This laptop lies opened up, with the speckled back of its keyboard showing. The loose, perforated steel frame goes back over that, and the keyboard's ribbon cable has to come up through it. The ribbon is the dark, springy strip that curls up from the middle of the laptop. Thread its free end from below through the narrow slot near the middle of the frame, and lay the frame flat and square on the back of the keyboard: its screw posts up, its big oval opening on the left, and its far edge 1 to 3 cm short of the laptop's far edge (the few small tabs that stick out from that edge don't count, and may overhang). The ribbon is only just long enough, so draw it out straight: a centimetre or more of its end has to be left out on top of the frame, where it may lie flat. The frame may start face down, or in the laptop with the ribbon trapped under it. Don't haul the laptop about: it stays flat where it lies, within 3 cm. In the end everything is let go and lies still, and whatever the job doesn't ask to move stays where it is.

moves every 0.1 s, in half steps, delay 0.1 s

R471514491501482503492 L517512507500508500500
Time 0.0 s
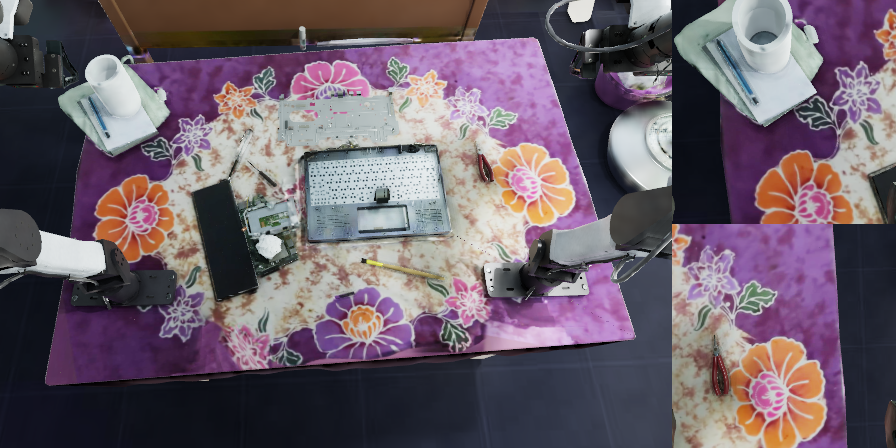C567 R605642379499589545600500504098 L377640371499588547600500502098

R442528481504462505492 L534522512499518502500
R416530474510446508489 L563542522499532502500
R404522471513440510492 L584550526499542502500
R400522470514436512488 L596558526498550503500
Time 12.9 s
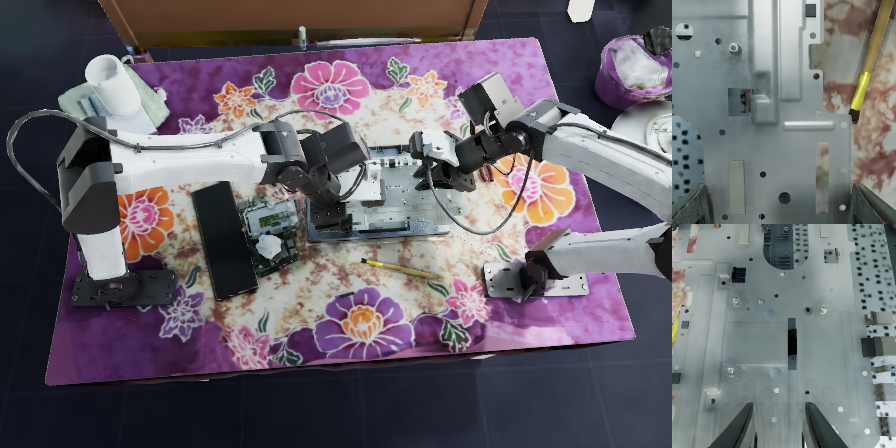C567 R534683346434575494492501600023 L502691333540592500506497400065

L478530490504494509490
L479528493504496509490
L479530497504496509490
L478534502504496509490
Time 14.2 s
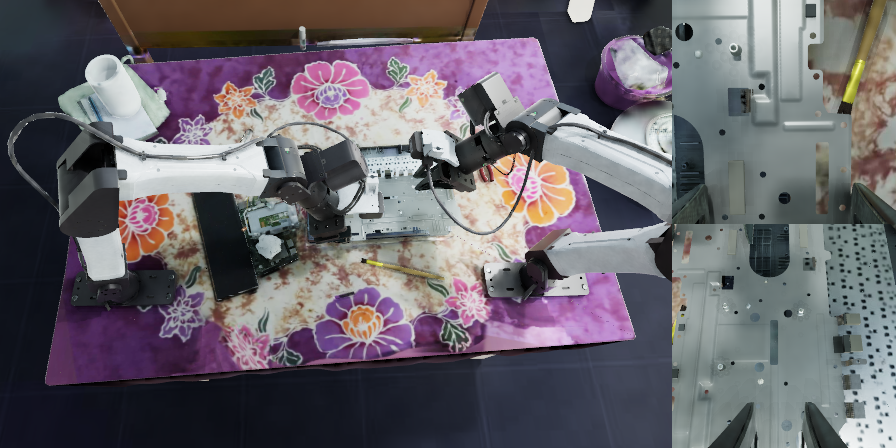C567 R534683346434575494492501600023 L500696330537593501508498400065

L494504503
hold
hold
hold
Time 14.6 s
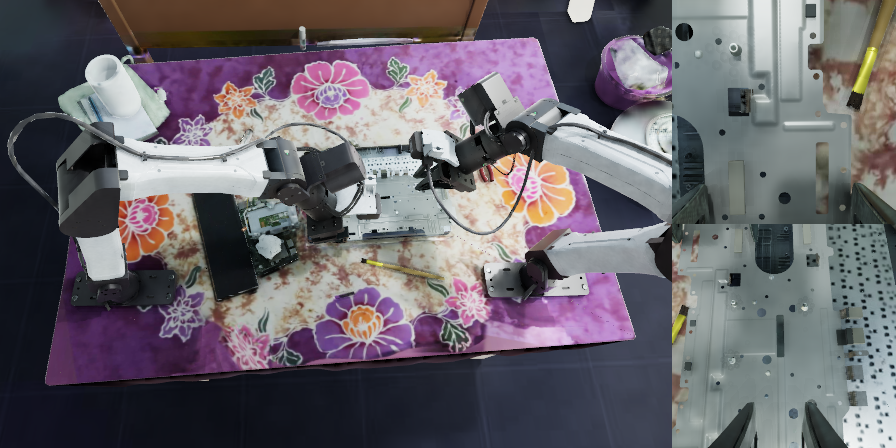C567 R534683346434575494492501600023 L499697331536593503509499400065

hold
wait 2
L501504498
L501508498
R489514499 L501510498
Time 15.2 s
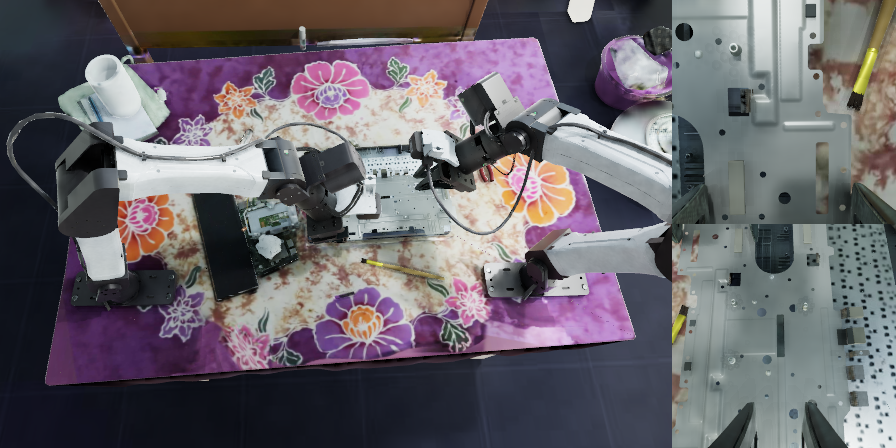C567 R534683346434575494492501600023 L499697331536593503509500400065

R477530496 L498512499
R472544493 L500512500
R473556494492504493500 L498514499
R476558498491508491500 L500516500
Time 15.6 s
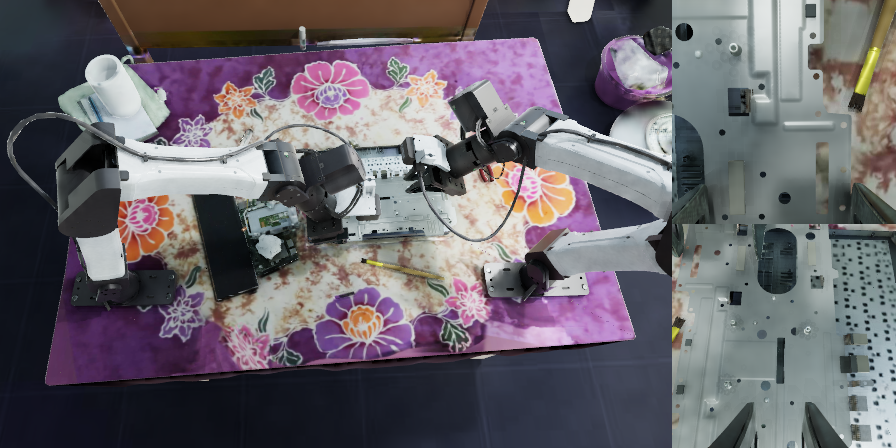C567 R529686346432573494489498599023 L499698331537593503509500400065

R477558501493508492500 L498518499
R487544502494510490500 L498514499
R492542502494510490500 L498516499
R489538503495508493500 L500516500
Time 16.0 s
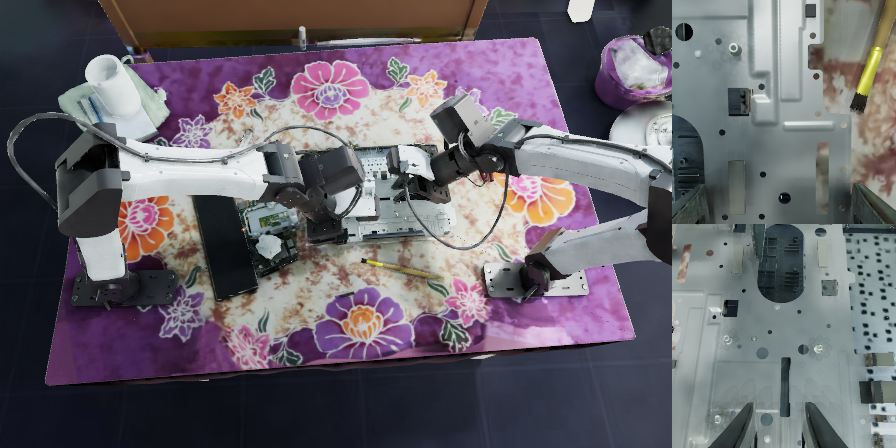C567 R524693345432573493488499599023 L499699331537593503509500400065

R489540503495508493500 L498518499
R492538502496508491500 L498522499
R494532503496508491500 L498524499
R495530504497508494500 L498524499
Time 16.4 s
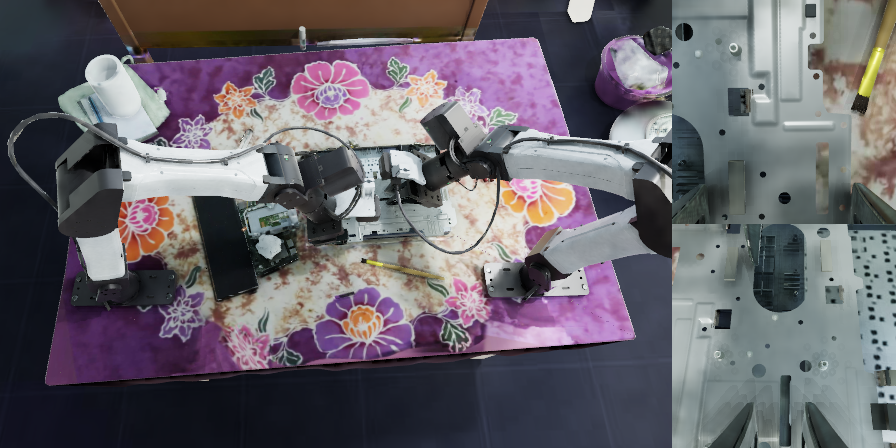C567 R521696344433573493489500599023 L500699331538593503509500400065

R495528504497508494500 L498524499
R496530503497506494500 L497526498497500505490
R496528503498506492500 L497526498
R501526503496506491500 L498524499
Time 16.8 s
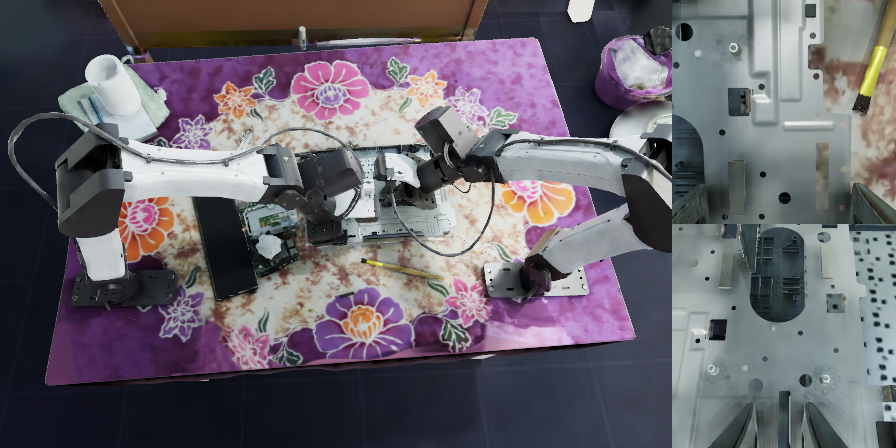C567 R519698344432573493489499599023 L499700331538593503509500400065

R503522504496506491500 L500520500
R504520505498508492500 L503518499
R506518506498506492500 L504518500
R506518506498506492500 L504518500
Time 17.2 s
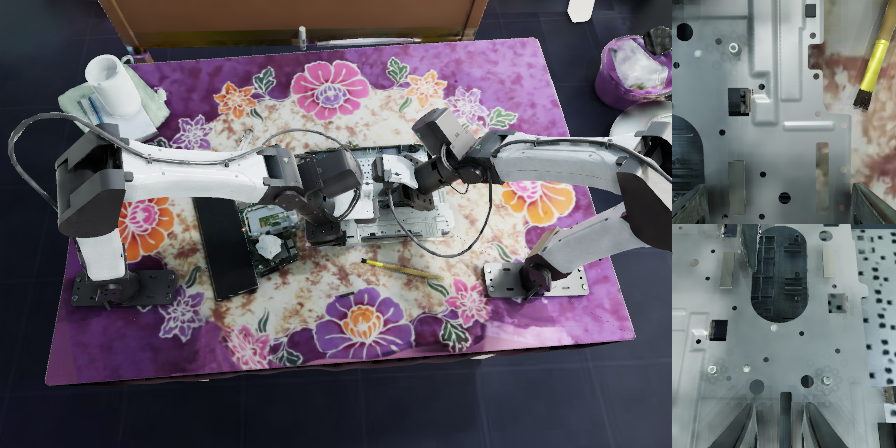C567 R519699344433573493489500599023 L499701330537593503509500400065

R506518506498506492500 L503518499
R506514506498506495500 L503514499
R504508505 L502508501
R503504502 L502504501
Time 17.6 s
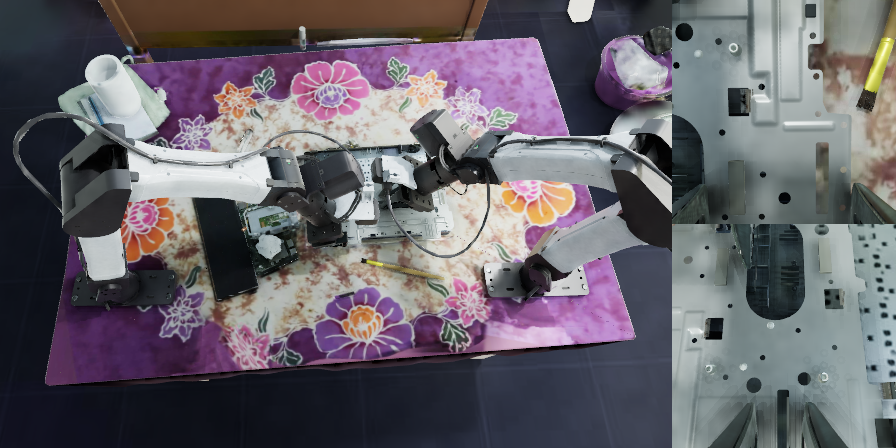C567 R519701345434575493491501600023 L499703331536593503509500400065

hold
hold
hold
L503496502
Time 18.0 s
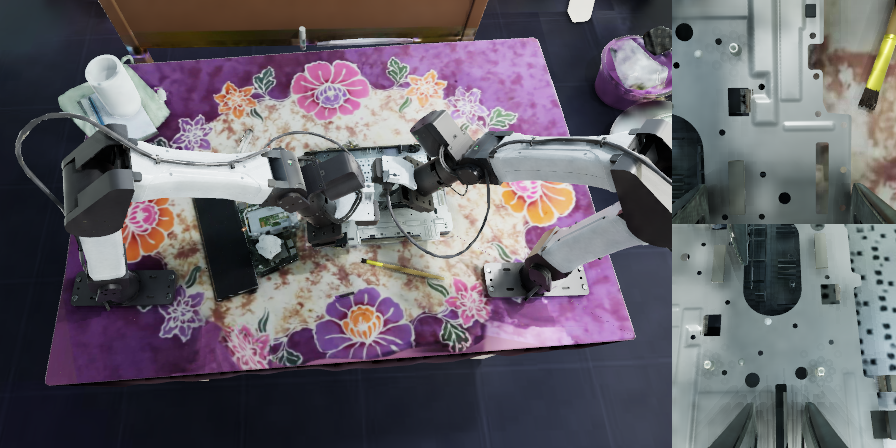C567 R520702345435576494492501600023 L499703331536593503509500400065

L502496501
L502496501
hold
L502496501
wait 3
R498496499500500500486
R498494499500500500486
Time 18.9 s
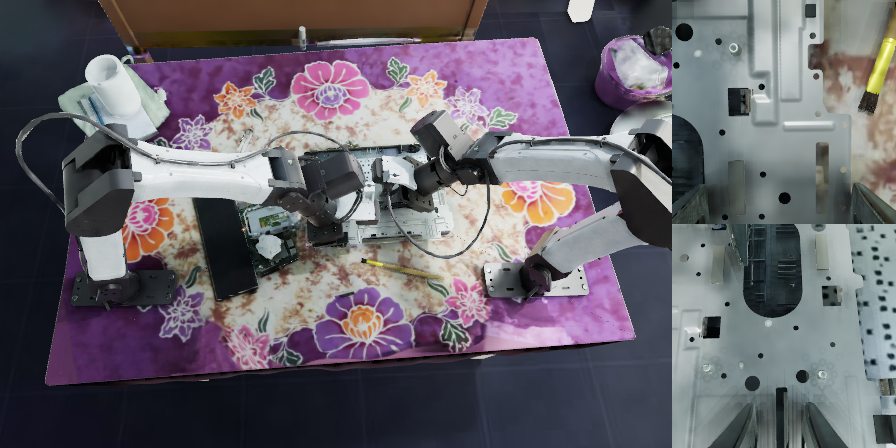C567 R520702345435576494492501600019 L499703331536593503509500400065

R498494499500500500486
R498494499500500500492
R498496499
R497494501
